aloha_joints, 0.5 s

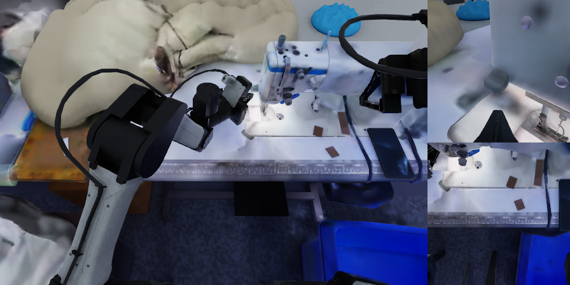R joints -12 78 99 -85 -7 -12, 275 -270 317, 45 2 -89, 2 -100 -1, 98. L joints -26 144 78 56 24 4, 519 -102 47, 63 -76 -16, -77 -64 0, 0. Camera 48 2 571, 51 1 -86, 1 -100 0
[-0.453, 2.513, 1.362, 0.973, 0.415, 0.073, 0.00, -0.213, 1.355, 1.722, -1.483, -0.117, -0.209, 1.00]

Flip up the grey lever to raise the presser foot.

[-0.468, 2.534, 1.402, 0.963, 0.397, 0.062, 0.00, -0.213, 1.355, 1.722, -1.483, -0.117, -0.209, 1.00]
